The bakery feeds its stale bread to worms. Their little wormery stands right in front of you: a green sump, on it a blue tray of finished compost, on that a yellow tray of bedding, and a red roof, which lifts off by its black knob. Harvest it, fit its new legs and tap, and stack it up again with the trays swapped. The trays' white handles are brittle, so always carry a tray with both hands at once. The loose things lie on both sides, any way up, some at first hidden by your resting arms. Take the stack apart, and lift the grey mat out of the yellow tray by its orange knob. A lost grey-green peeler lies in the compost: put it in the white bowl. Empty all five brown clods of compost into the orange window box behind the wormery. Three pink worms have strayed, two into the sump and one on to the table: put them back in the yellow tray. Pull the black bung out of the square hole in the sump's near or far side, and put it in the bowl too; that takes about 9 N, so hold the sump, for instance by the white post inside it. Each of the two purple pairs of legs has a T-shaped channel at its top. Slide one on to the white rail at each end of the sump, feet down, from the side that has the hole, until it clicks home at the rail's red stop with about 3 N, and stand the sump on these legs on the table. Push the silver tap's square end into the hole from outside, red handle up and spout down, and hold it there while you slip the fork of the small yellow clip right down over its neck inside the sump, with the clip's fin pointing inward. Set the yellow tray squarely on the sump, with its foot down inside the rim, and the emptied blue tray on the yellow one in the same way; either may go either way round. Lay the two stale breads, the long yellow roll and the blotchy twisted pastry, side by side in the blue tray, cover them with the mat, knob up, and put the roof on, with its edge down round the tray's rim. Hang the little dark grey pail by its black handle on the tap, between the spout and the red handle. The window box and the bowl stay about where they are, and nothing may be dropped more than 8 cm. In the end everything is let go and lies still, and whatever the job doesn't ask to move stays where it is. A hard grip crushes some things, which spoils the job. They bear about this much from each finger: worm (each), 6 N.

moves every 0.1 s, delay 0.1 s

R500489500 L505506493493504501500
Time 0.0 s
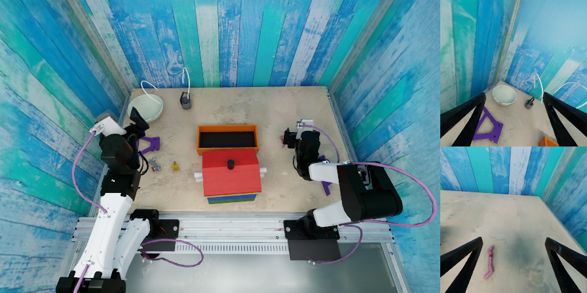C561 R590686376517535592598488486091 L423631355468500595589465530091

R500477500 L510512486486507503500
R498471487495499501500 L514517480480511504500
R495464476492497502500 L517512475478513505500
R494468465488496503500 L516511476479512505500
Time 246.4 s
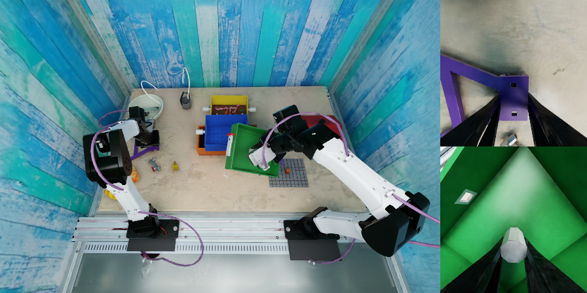C561 R534663336445580524448445565026 L422711374503596527599494512039

L500500499500500500462
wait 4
L500497499
L500494499
L500482499
L500470499
L500457499
L500444500
L512434493504501498490
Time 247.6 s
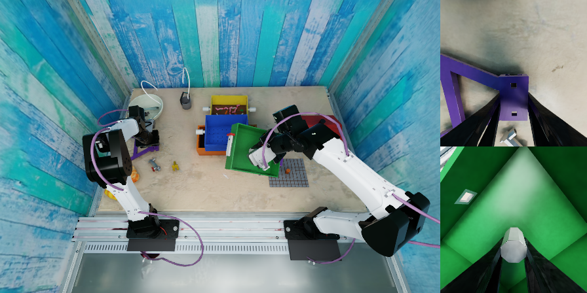C561 R534663336445580524448445565026 L422708373503597525599494512039

L524432483505502496490
L534442473504504491490
L538454469503506486490
L538467466502507483490
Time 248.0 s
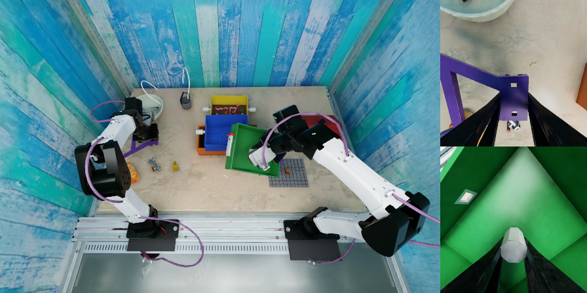C561 R534663336445580524448445565026 L429691370507594532599490508039

L541474463501508482490
L544473465502509481490
L545470468504509481490
L544468469505509480490
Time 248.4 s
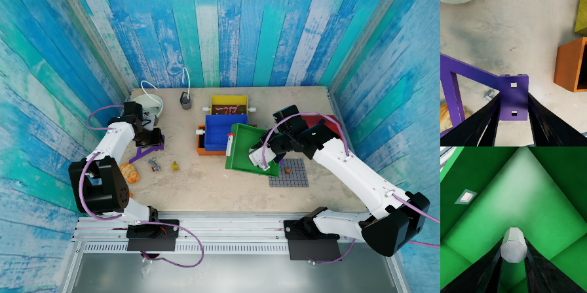C561 R534663336445580524448445565026 L439687360522592532597477501039

L544469468505509480490
L544470468504509479490
L545470468504509479490
L545469468504509479490
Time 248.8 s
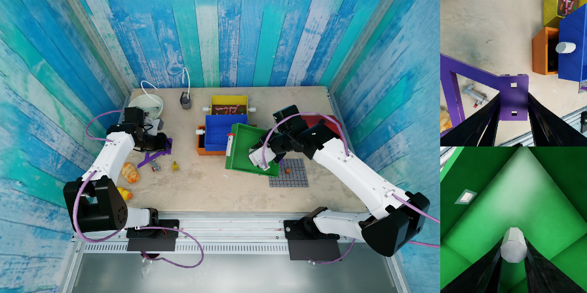C561 R534663336445580524448445565026 L449682352538586533592463493039

L545469467504509479490
L544468467504509479490
L544468466504510479490
L543468467504509479490
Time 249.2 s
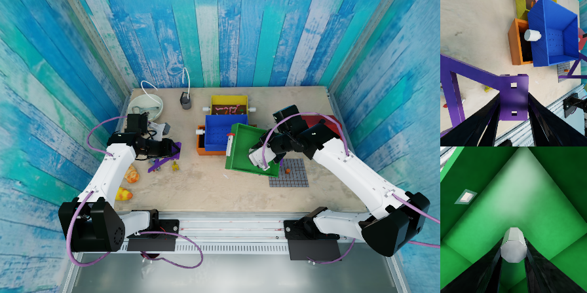C561 R534663336445580524448445565026 L461676343553578533585450484039

L543468467504509478490
L542467469505509478490
L542465472506509478490
L542463474508509478490
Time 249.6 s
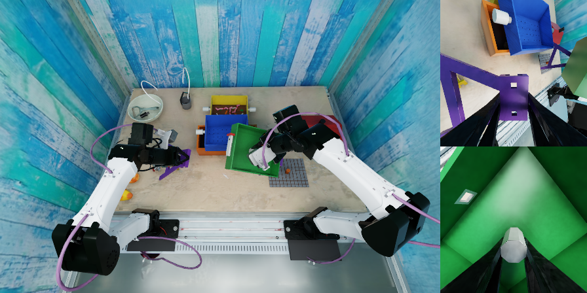C561 R534663336445580524448445565026 L472672333566569529575437478039

L542461475508509478490
L540461476508509477490
L540460477509508477490
L540460476509508477490
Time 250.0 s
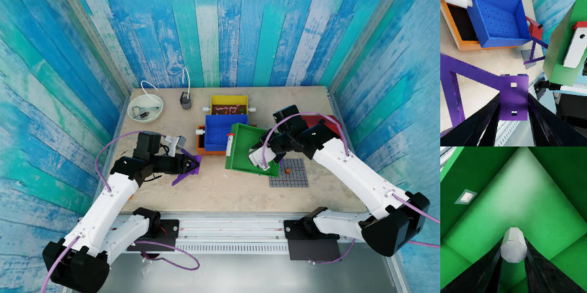C561 R534663336445580524448445565026 L483668324578557525562428471039

L538458477509508478490
L534457481509507479490
L529459486509505480490
L523463491509503483490
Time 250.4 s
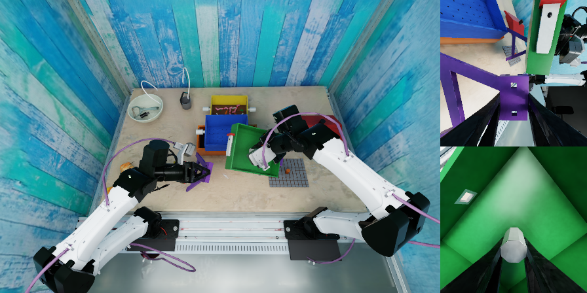C561 R534663336445580524448445565026 L494663315588544518548420464039

L521469499509501487490
L519473505509499489490
L517477508508499491490
L513480509507499493490
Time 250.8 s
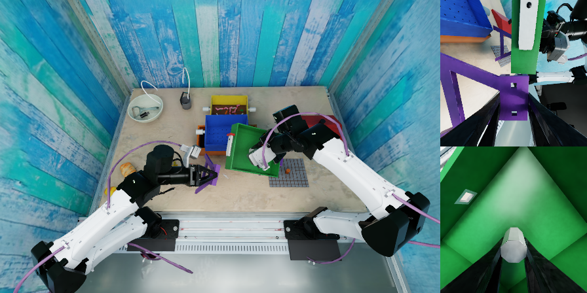C561 R534663336445580524448445565026 L499661313591538517541417462039

L512481509507499493490
L511480507508499493490
L512478505509500493490
L511478505508500493490
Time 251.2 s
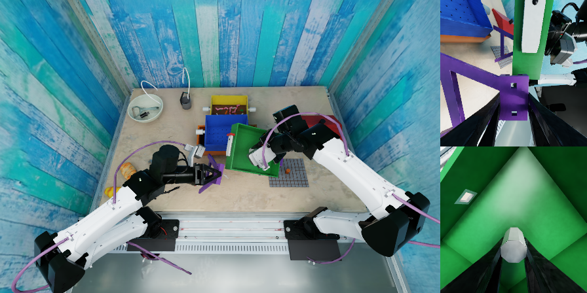C561 R534663336445580524448445565026 L502662314591538518542417463039

L510479506508500493490
L508479506508500493490
L506478504508500493490
L505478503507500494490
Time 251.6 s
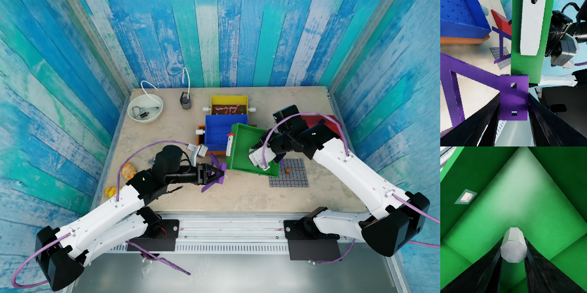C561 R534663336445580524448445565026 L504663315591538518542417463039

L504479503507501494490
L504479503507501494490
L504478503507501494490
L503480502507501494490
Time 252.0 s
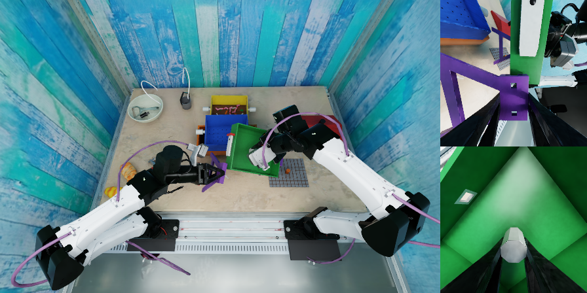C561 R534663336445580524448445565026 L504662315591537519541417462039

L502482501505501495490
L502485501504501496490
L501488500503500497490
L501490500503500498490
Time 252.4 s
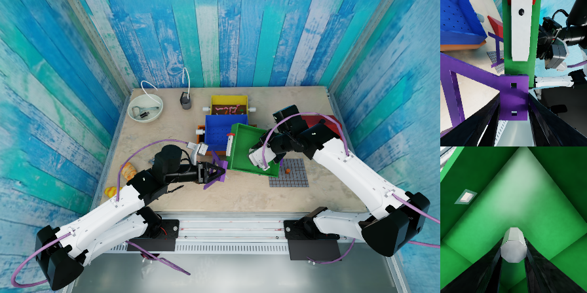C561 R534663336445580524448445565026 L505660316592533520539417459039

L500492500
L500495500
hold
hold
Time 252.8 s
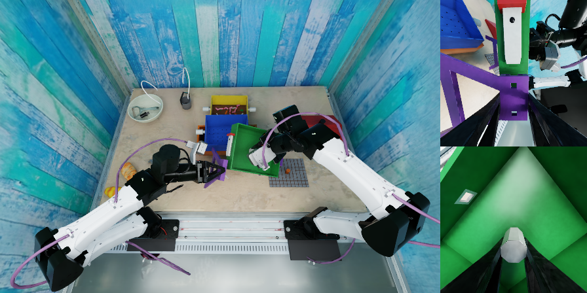C561 R534663336445580524448445565026 L505657316593531521537417458039

hold
L502501502499501501490
L504500505
L505500507
L506503507
L506504507498502501490
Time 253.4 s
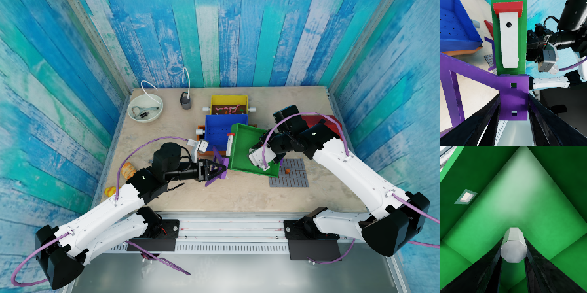C561 R534663336445580524448445565026 L506656317593532521538417458039

L506503507
L504502505
L502502503
L501502502
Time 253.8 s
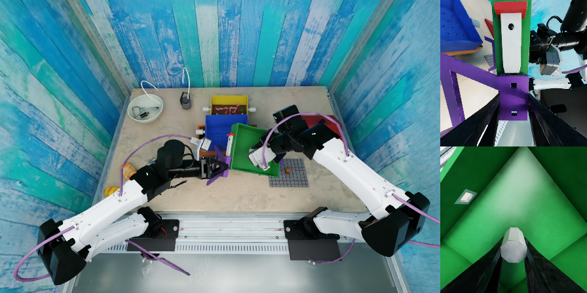C561 R534663336445580524448445565026 L508657319593532520538417459039

L500502502
L500502502
L500503502
L501503501
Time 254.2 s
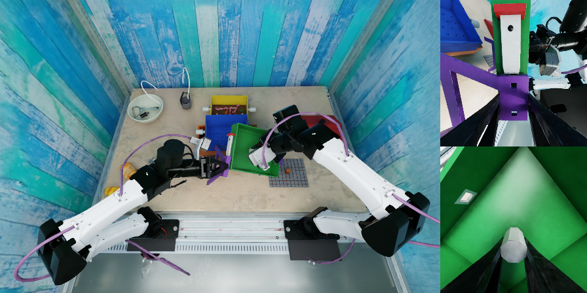C561 R534663336445580524448445565026 L507657319593532520537417459039

L501502500
hold
hold
hold
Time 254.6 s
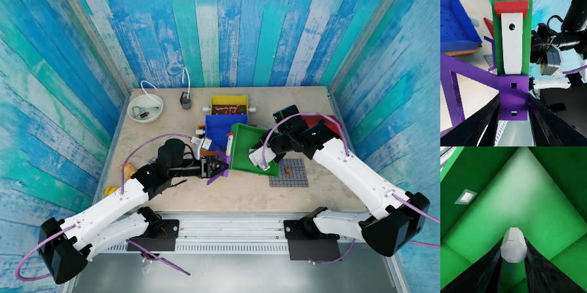C561 R534663336445580524448445565026 L508657319593532518537417458039

hold
L500501502
L500501503
L500500504
L500498503
L501497504
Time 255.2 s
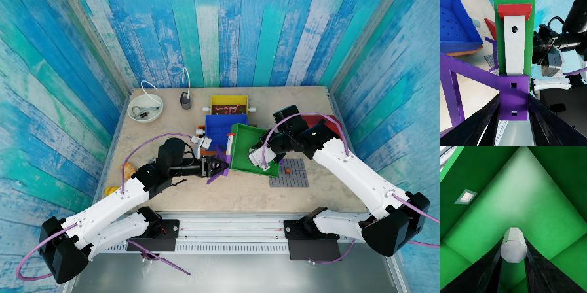C561 R534663336445580524448445565026 L508657320593532519537417459039

L501497504
L501497505
L501497506
L501498504
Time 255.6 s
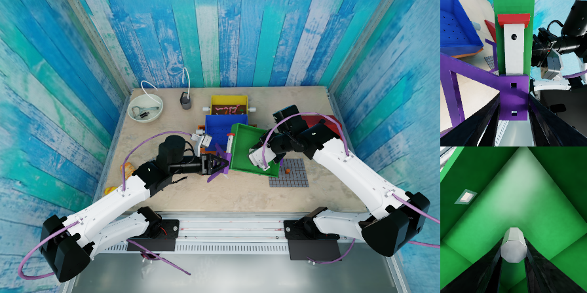C561 R534663336445580524448445565026 L508656322593532519537417459039

hold
hold
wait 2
L500499502500500500509
L500497504
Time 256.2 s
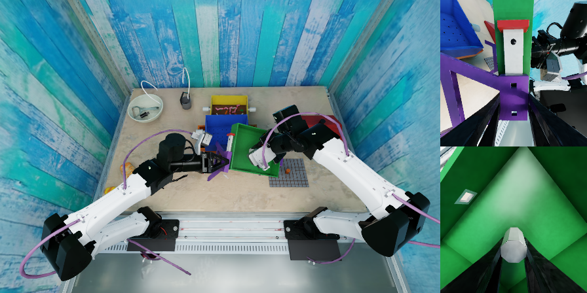C561 R534663336445580524448445565026 L508656323593532519537417458039

L500496507
L500497506
L500497506500499500500
L500497507
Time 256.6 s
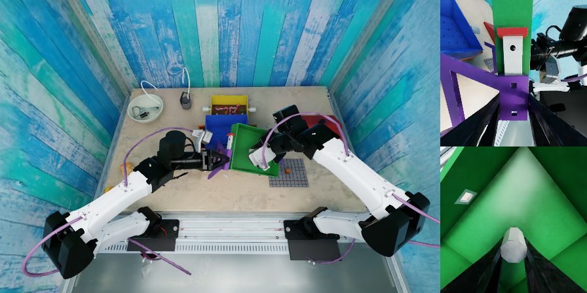C561 R534663336445580524448445565026 L509655324593532518537417458040

L500497507501498500500
L500496509
L500496509501497499500
L501495510
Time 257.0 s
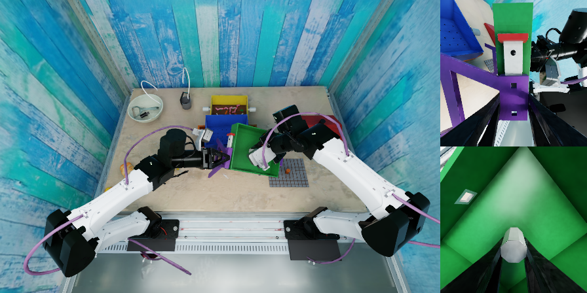C561 R534663337445580524448444565026 L509654326593532519537417458040

L501495510501497499500
R500501500 L501494511501497499500
R500501499 L500493512502497499500
R499502498 L500491513502497499500
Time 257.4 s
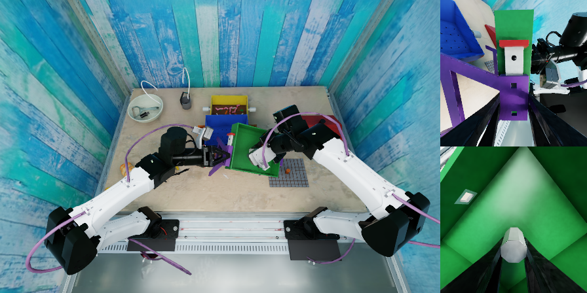C561 R534663337445580525448445565026 L509654328593532519537417459040

R499502497500499500490 L500490514503497499500
R499503496499498499490 L500490514503496499500
R499504495 L499491513503496499500
R499505494498497499490 L499491513503496499500
